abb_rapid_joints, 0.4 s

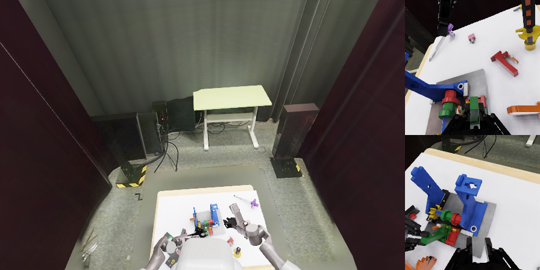R joints -14 45 -18 -120 47 41 -6, 372 -148 167, 56 44 -70, 46 -87 -19, 20. L joints 2 32 39 -90 15 -13 -29, 325 -8 91, 30 -84 -45, -91 -11 -40, 13. Camera -55 -9 1386, 71 -2 -71, -6 -100 -3
T_ROB_R: MoveAbsJ [-14.2,45.4,-18.3,-120.2,47.3,40.9,-6.0], vmax, fine, tool0;
T_ROB_R: g_MoveTo 19.8;
T_ROB_L: MoveAbsJ [2.3,31.8,39.4,-90.0,15.0,-13.3,-29.2], vmax, fine, tool0;
T_ROB_L: g_MoveTo 12.8;

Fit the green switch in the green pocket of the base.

T_ROB_R: g_MoveTo 20.4;
T_ROB_L: MoveAbsJ [0.4,31.3,38.7,-89.9,9.0,-8.7,-35.6], vmax, fine, tool0;
T_ROB_L: g_MoveTo 0.0;
